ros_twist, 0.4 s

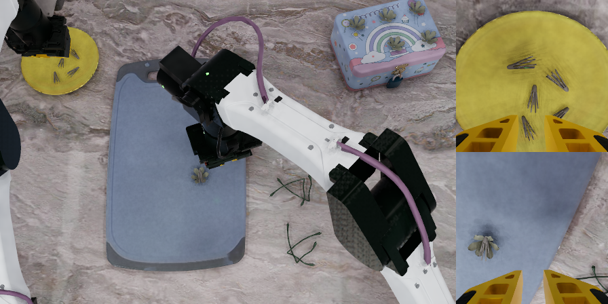R 302 12 68, -2 -2 -100, 33 -94 1, 16. L 516 335 49, 13 0 -99, -1 -100 0, 19. Camera -1 -10 871, 36 2 -93, 1 -100 -2

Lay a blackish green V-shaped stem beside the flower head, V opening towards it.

right_twist: {linear: {x: -0.057, y: -0.050, z: 0.004}, angular: {x: 0.00, y: 0.00, z: 0.71}}
right_gripper: {position: 0.016}
left_twist: {linear: {x: 0.000, y: 0.000, z: 0.000}, angular: {x: 0.00, y: 0.00, z: 0.00}}
left_gripper: {position: 0.019}
